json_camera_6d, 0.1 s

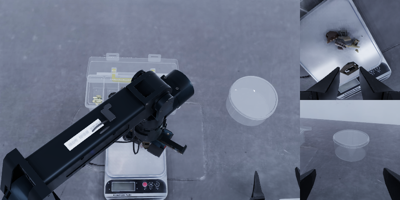R 276 165 807, -8 -77 64, 100 -7 4, 88. L -11 101 835, -5 47 88, 86 48 -20, 24. Camera 892, 4 -46 -89
{"right": {"position": [0.276, 0.165, 0.807], "rotation": [-0.012, -0.639, -0.769, 0.997, -0.067, 0.040], "gripper": 0.088}, "left": {"position": [-0.011, 0.101, 0.835], "rotation": [0.516, -0.745, 0.422, 0.855, 0.477, -0.203], "gripper": 0.024}}

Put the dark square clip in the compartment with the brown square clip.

{"right": {"position": [0.276, 0.165, 0.807], "rotation": [-0.011, -0.639, -0.769, 0.997, -0.067, 0.041], "gripper": 0.088}, "left": {"position": [-0.013, 0.079, 0.849], "rotation": [0.656, -0.666, 0.356, 0.750, 0.626, -0.212], "gripper": 0.019}}
